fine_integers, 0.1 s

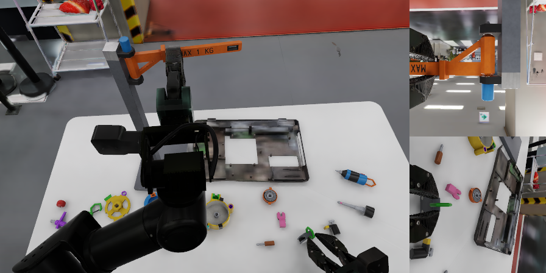R 345 -250 61, 78 32 -54, 38 -92 0, 19. L 583 75 485, 100 6 2, -2 -1 100, 20. Camera 144 -2 845, 56 5 -82, 1 -100 -5
34513,-24973,6092,-25487,-5093,-14007,1941,58265,7471,48485,11722,12391,12669,1989

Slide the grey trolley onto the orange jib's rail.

34626,-24825,6219,-25492,-5088,-14046,0,58260,7474,48508,11732,12387,12662,0
